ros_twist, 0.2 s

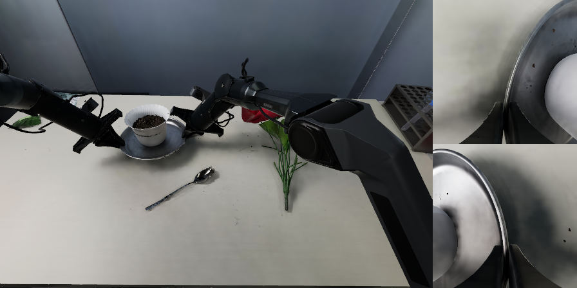R 468 80 45, 18 55 -82, 7 -83 -55, 5. L 423 270 46, 21 -51 -84, 31 -78 55, 5. Camera -12 -2 487, 70 -1 -71, 0 -100 2

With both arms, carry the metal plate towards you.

right_twist: {linear: {x: -0.162, y: 0.121, z: -0.001}, angular: {x: 0.00, y: 0.00, z: 0.33}}
right_gripper: {position: 0.000}
left_twist: {linear: {x: -0.226, y: 0.103, z: -0.004}, angular: {x: -0.02, y: -0.02, z: 0.35}}
left_gripper: {position: 0.000}
